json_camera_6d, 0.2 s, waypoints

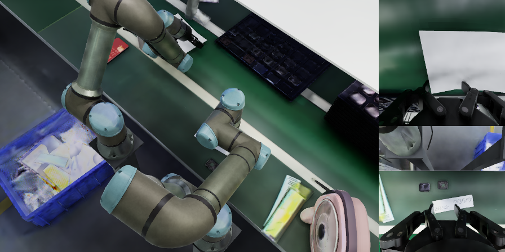R 137 63 1440, 0 47 88, -73 -61 32, 62. L 34 -411 1814, 47 8 88, -63 -67 39, 88. Camera 1418, 0 -46 -89
{"right": {"position": [0.137, 0.063, 1.440], "rotation": [-0.687, 0.643, -0.338, -0.727, -0.606, 0.324], "gripper": 0.062}, "left": {"position": [0.034, -0.411, 1.814], "rotation": [-0.624, 0.735, 0.266, -0.627, -0.674, 0.390], "gripper": 0.088}}

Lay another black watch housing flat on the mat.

{"right": {"position": [0.137, 0.063, 1.440], "rotation": [-0.687, 0.644, -0.337, -0.727, -0.606, 0.324], "gripper": 0.061}, "left": {"position": [0.028, -0.416, 1.816], "rotation": [-0.623, 0.735, 0.267, -0.628, -0.674, 0.389], "gripper": 0.080}}
